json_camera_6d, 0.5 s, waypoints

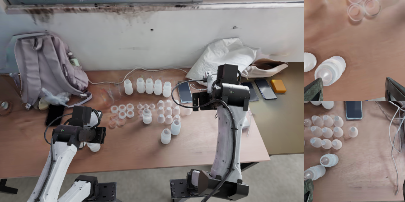R 222 6 722, 1 8 100, 100 -5 0, 98. L -247 146 804, 5 17 98, 99 11 -7, 67. Camera 933, -1 -55 -83
{"right": {"position": [0.222, 0.006, 0.722], "rotation": [-0.054, -0.995, 0.083, 0.999, -0.054, -0.002], "gripper": 0.098}, "left": {"position": [-0.247, 0.146, 0.804], "rotation": [0.117, -0.980, 0.160, 0.992, 0.107, -0.068], "gripper": 0.067}}

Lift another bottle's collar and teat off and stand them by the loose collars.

{"right": {"position": [0.222, 0.005, 0.722], "rotation": [-0.054, -0.995, 0.082, 0.999, -0.054, -0.002], "gripper": 0.098}, "left": {"position": [-0.296, 0.182, 0.789], "rotation": [-0.120, -0.982, 0.148, 0.992, -0.111, 0.066], "gripper": 0.068}}
